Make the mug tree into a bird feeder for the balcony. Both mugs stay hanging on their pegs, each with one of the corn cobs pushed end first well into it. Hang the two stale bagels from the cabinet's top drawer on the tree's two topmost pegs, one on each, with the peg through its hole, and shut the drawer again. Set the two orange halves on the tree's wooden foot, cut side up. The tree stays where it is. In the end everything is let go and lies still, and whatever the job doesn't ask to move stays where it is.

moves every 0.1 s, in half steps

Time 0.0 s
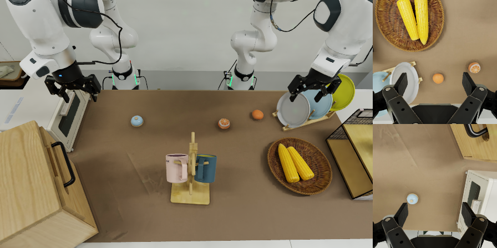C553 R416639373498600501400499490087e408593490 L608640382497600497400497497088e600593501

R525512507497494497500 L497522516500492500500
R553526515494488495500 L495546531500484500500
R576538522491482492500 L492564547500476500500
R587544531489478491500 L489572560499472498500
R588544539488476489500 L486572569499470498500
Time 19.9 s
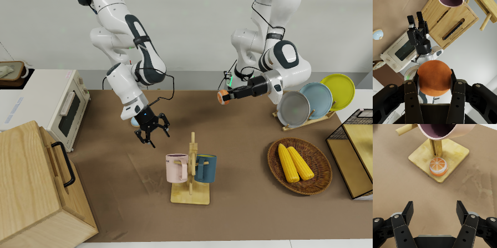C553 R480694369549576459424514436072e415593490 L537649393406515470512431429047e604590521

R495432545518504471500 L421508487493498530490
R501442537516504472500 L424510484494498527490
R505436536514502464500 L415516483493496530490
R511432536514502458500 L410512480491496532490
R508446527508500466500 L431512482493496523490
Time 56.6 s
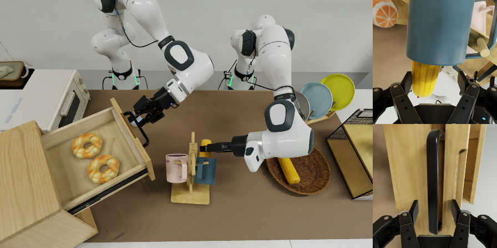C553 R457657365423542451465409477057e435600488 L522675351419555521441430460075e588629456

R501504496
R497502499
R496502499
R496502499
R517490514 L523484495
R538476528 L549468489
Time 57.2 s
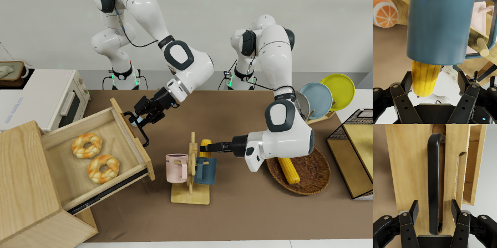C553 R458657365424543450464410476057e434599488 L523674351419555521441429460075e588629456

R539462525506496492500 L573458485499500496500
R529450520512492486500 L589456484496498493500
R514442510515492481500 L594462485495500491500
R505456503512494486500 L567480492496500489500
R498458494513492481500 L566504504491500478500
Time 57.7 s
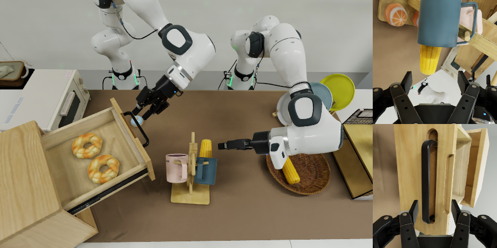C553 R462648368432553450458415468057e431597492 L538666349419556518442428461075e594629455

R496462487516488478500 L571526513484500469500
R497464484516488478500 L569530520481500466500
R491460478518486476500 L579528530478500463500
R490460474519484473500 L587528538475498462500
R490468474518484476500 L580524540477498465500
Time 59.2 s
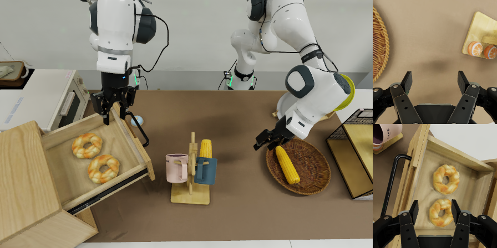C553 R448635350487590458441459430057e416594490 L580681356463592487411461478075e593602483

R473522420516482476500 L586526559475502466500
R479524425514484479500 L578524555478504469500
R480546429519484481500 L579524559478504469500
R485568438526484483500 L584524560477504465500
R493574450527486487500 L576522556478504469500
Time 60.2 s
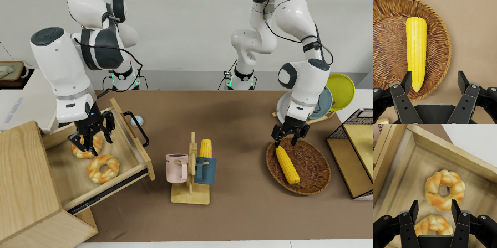C553 R439651335511597477446486417057e415606468 L608690365496593464402490483075e598594500

R510538493514496498500 L530508537487502485500
R510530497512496498500 L525506534489502487500
R510526499512496498500 L522504531490502488500
R511526501513496500500 L519502528491502490500
R511528501513498500500 L517500526491502490500
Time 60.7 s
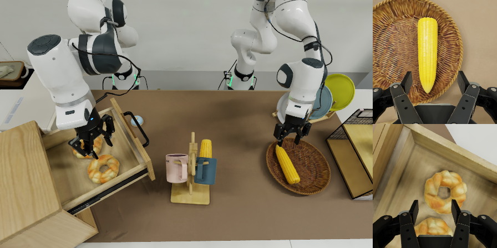C553 R439653334512597480447489416057e415608465 L613692367503591459402496483075e599593502

R510530499513498500500 L517500526493502490500
R508530500510498499500 L517500526493502492500
R508528500510498499500 L514498525494502494500
R509524501510498499500 L509498522494502495500
R509520503508498500500 L505496522495502497500
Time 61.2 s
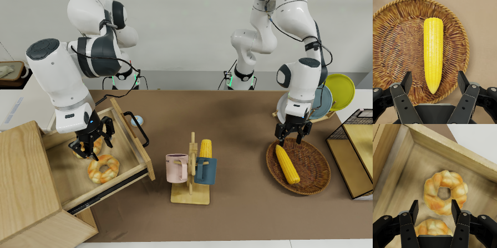C553 R439654333513597481447490416057e415609463 L616693368507590458401499483075e600593503

R511520503509498501500 L502496520
R511520503509498501500 L502494520
R509518501506498500500 L502494518
R503512497 L501494516
R501506497 L498496513
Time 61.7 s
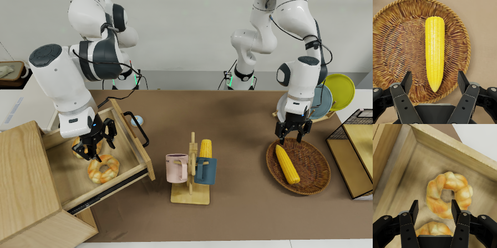C553 R440657334513598484448493415057e416611461 L616693370507590456401500483075e600592505

L496498508
R501496502 L496500501
R501496504 L495502497
L499502496
L501502496
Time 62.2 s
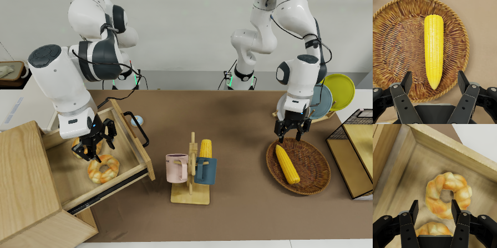C553 R440657333513598484448493415057e416612461 L616692371507589456401499484075e601592507

L503502495
L503502495
L501502496
L501502496
L501502496
L501502496
R501524502 L502526493
R502548499 L503550491
R503556497 L503576489
R503552495 L501590489
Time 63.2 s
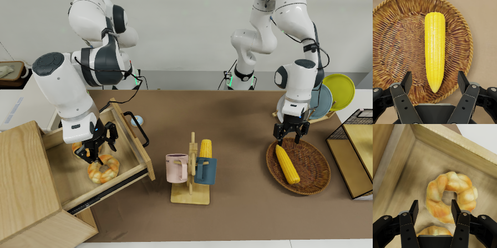C553 R440662333513598486448495415057e416612461 L616698370508589456401500483075e600593503

R503540495 L499586490
R503526495 L498570492
R503516497 L496556493
R503510497 L496544495
R503506497 L497536497
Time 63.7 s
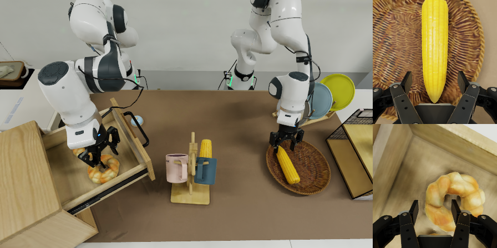C553 R441667333513598487448495415057e416612461 L616710369508589456401501483075e596596494

R503506495 L499530498
R501506496 L501526497
R501506496 L502524499
R503506495 L502524499
R503504495 L502524499
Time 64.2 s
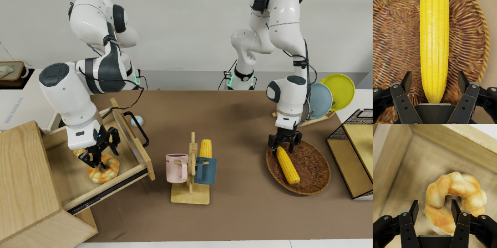C553 R441668333513598487448495415057e416612461 L616715368508589456401501483075e595597491

R503504495 L500520500
R503502495 L500516500
R501502496 L500510500
R501500496 L500506500
R501500496
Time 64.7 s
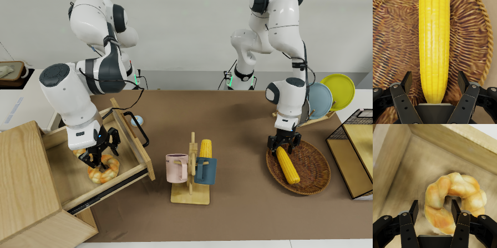C553 R441668333513598486448495415057e416611461 L616717368508589456401501483075e595598490

hold
hold
hold
hold
hold
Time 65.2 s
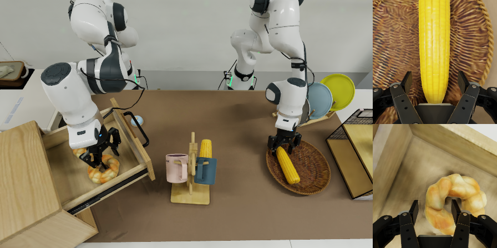C553 R441668333513598485448494415057e416611462 L616717368507589456401500484075e595598490

hold
hold
hold
hold
hold
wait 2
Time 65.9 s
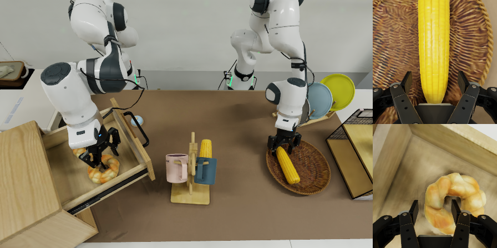C553 R441668333513598485448493415057e416611462 L616717368507589456401500484075e595598490

hold
R501502497501500502460 L500500500500500500460
R501502497501500502460 L500500500500500500460
R501502497500500500460 L500500500500500500460
R499502498500500500460 L500500500500500500460
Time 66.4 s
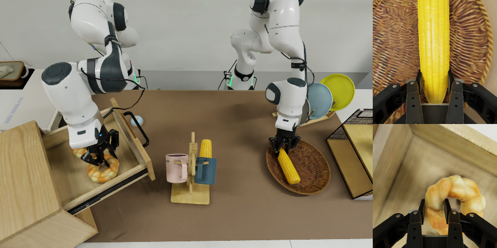C553 R441668333513598484448493415033e416611462 L616717368507589456401500484041e595598490

R499502498500500500466 L500500500500500500460
R499502498502500499467 L500500500500500500460
R499502498502500499468 L500500500500500500460
R499502498502500499468 L500500500500500500460
hold
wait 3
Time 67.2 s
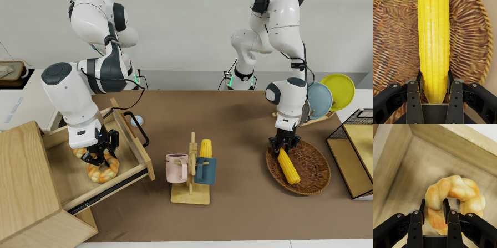C553 R441668333513598485448493415031e416611462 L616717368507589456401500484040e595598490

R500472500 L501470502
R500444500500500500490 L499442504
R503408503491500499490 L496396508
R506384506482502497490 L490360516
R507372515475502495490 L464346526506496511490
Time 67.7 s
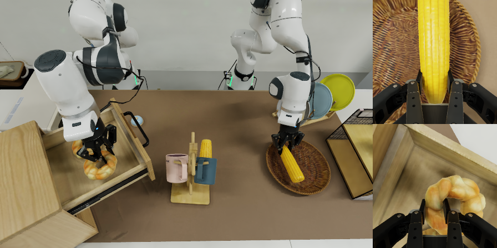C553 R441658332514597481449490415031e416610463 L615705366507589455401500485040e597595496

R508366525473502494490 L442348535510494518490
R513376542474492496490 L412368540514492525490
R521394560478480496490 L391388540516492531490
R525434572485472500490 L392412536515492529490
R523466574492466500490 L398430530515490529490
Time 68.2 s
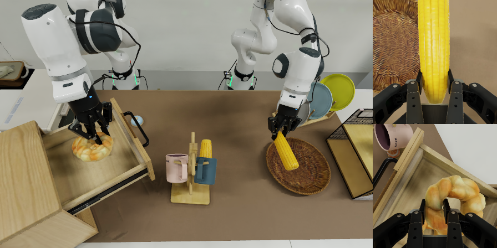C553 R443637337517594471456480412031e414602472 L599683371493592460403485482040e600591509

R523490573498464501490 L410438526515490527490
R518502557500474500490 L440456521512492519490
R519504559500474500490 L441454520512492517490
R518500564503470501490 L436450522512492519490
R521498573503466501490 L423442522514492523490
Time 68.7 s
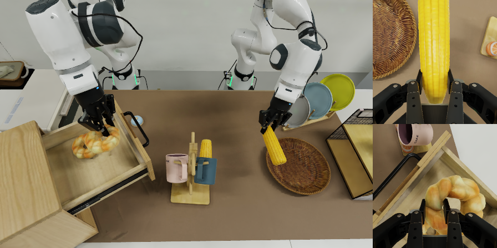C553 R446637344520595474474480406031e413599477 L585676373482592465406474478040e600591511

R514494565503474501490 L440450521510494518490
R515492567503474501490 L440448521510492518490
R513494569504470501490 L436446522512492519490
R517496574504466501490 L426440523514492523490
R513496563504474499490 L441450520512494517490
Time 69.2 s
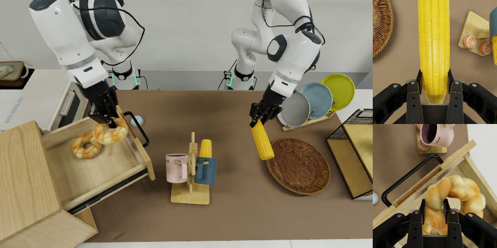C553 R449637352522596481492482402031e413597481 L572667374472591469411464474040e600591512

R513496563504474499490 L441448520512492517490
R513496567504470501490 L438448522512492519490
R515496573504466501490 L427440523514492523490
R513494561502474499490 L444452522512494517490
R513494563502474499490 L442450522512494517490
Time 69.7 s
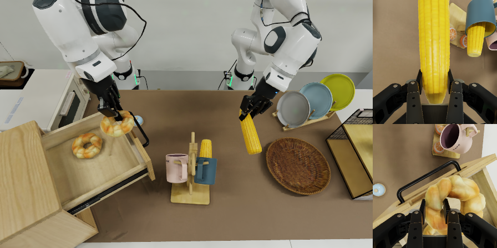C553 R451637359523596487510485402031e413596483 L560660376462588473416454470040e599591512

R513494567503472501490 L438446522512492519490
R515496573504466501490 L427440523515492520490
R513494561503474501490 L445452519511494515490
R513494563503474501490 L443450520511494515490
R512496565503472501490 L439450519514492519490
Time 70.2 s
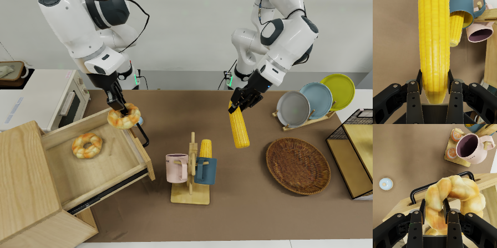C553 R454637367523597494527488405031e413595485 L548652378452584476423446466040e598591512

R514496571503468501490 L429444520515492520490
R510496560503474501490 L447454517513494515490
R511496562503474501490 L443454514513494515490
R511498562503472501490 L439452513514494517490
R513498567503470503490 L429446514515492520490
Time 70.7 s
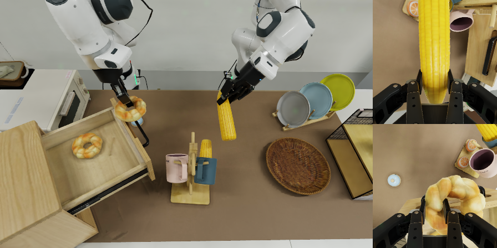C553 R456637374522598500544491411031e413594487 L535643381442579478431439461040e597591512

R510498558501478502490 L444458509513494515490
R508496552501480502490 L439468507512494513490
R505498549501482502490 L430476503513494515490
R505498551501480502490 L415476504514494517490
R503498543501486502490 L435484500512494513490
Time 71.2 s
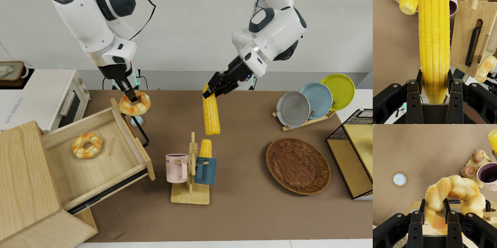C553 R458637379521598505555492417031e413593489 L522637383434573482439434457040e595591511

R502498539499488503490 L438504490509494510490
R503498537499490503490 L438522482508494506490
R503498537499490503490 L428536477506494506490
R500498534499492503490 L442528481506494505490
R499498532499494503490 L441534479505494503490
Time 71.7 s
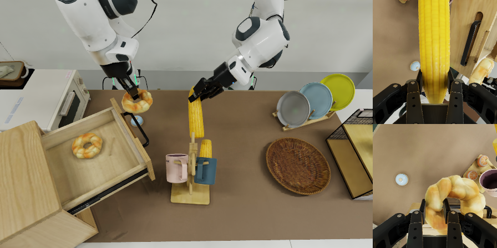C553 R459637382520598506560493420031e413593490 L509643381430570484443432454040e591592506

R499498532499494503490 L442536476503494503490
R499498532499494503490 L442538476503494503490
R501498531499494503490 L449534478
R501498529 L455530478
R500498527 L462522480
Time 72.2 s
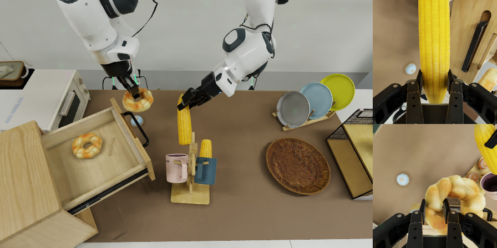C553 R459637383520598507562493421031e413593490 L500651379430569484445432451040e586594501

R498500526 L469516482501498502490
R497500524 L472512484
R496500522 L477508486
R496500514 L481506487
R497502505 L481504487
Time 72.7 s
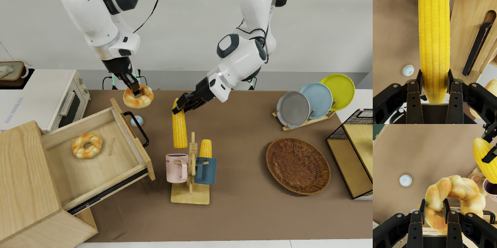C553 R459636387519598508562494422031e412592493 L496654378429569484446432450040e584595499

R499504498 L482504489
R501506491 L482504489
R503504489 L486502490
R503502491 L489498491
R502500493 L493496492
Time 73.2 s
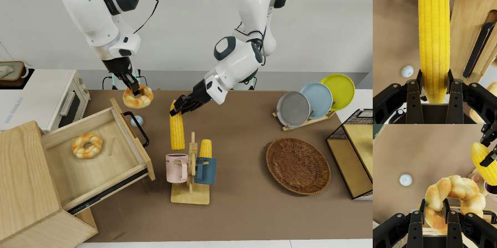C553 R458637387519598507562494422031e412591494 L494656377429569484446432450040e582596497

R502498493 L496494493
R503500495 L496492493
R501500496 L496492493
R501500496 L496494495
R501500496 L499498496
